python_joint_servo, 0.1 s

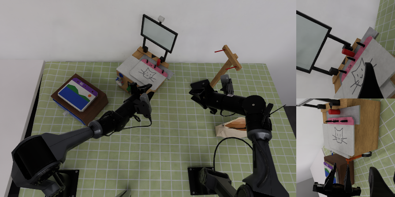R joints -16 71 -56 50 63 8, 301 -230 254, 54 57 -62, -41 -47 -79, 23. L joints -51 100 -57 -19 -29 71, 344 -60 210, 70 -69 -19, -50 -29 -81, 32. Camera -9 4 851, 44 -8 -90, -2 -100 7
right.servo_j([-0.276, 1.240, -0.978, 0.864, 1.094, 0.142])
right.gripper.move(0.023)
left.servo_j([-0.895, 1.745, -0.988, -0.323, -0.499, 1.247])
left.gripper.move(0.032)

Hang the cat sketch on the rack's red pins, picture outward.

right.servo_j([-0.267, 1.287, -0.915, 1.150, 1.109, -0.114])
right.gripper.move(0.024)
left.servo_j([-0.997, 1.773, -0.838, -0.491, -0.852, 1.626])
